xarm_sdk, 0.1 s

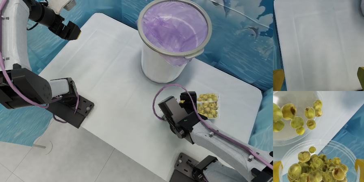R 212 -175 82, 76 -18 -62, 61 52 60, 93. L 198 386 258, 52 -10 -85, -18 -98 1, 94. Camera -99 -69 758, 35 18 -92, 49 -87 1
right.set_servo_cartesian([211.8, -174.7, 81.6, 136.0, 30.5, 104.5])
right.set_gripper_position(838)
left.set_servo_cartesian([197.6, 385.6, 258.2, 179.3, -31.6, -9.8])
left.set_gripper_position(846)

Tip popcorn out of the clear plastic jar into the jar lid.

right.set_servo_cartesian([212.1, -177.7, 99.9, 136.1, 25.5, 104.8])
right.set_gripper_position(738)
left.set_servo_cartesian([197.7, 385.7, 258.4, 179.4, -31.7, -9.8])
left.set_gripper_position(850)
